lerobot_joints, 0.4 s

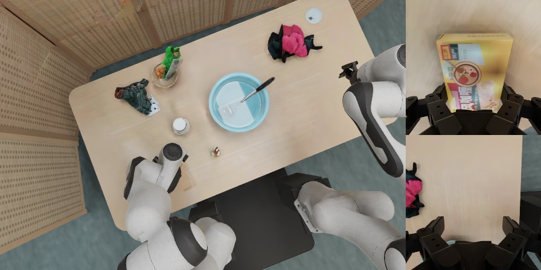R joints -7 -24 -12 -140 -6 117 30, 393 -393 322, 0 -1 -100, -100 0 0, 85. L joints 43 13 -29 -157 56 149 -27, 312 342 18, -19 28 -94, -82 -57 0, 72. Camera 325 154 1329, 7 -2 -100, -32 -95 -1
{"right_j1.pos": -6.9, "right_j2.pos": -23.7, "right_j3.pos": -11.9, "right_j4.pos": -140.0, "right_j5.pos": -5.9, "right_j6.pos": 116.6, "right_j7.pos": 30.2, "right_grip.pos": 100, "left_j1.pos": 43.1, "left_j2.pos": 13.4, "left_j3.pos": -28.6, "left_j4.pos": -156.6, "left_j5.pos": 55.5, "left_j6.pos": 149.2, "left_j7.pos": -27.5, "left_grip.pos": 85}

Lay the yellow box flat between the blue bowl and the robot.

{"right_j1.pos": -6.9, "right_j2.pos": -23.7, "right_j3.pos": -11.9, "right_j4.pos": -140.0, "right_j5.pos": -5.9, "right_j6.pos": 116.6, "right_j7.pos": 30.2, "right_grip.pos": 100, "left_j1.pos": 43.4, "left_j2.pos": 12.3, "left_j3.pos": -29.0, "left_j4.pos": -157.1, "left_j5.pos": 54.3, "left_j6.pos": 149.0, "left_j7.pos": -26.3, "left_grip.pos": 38}
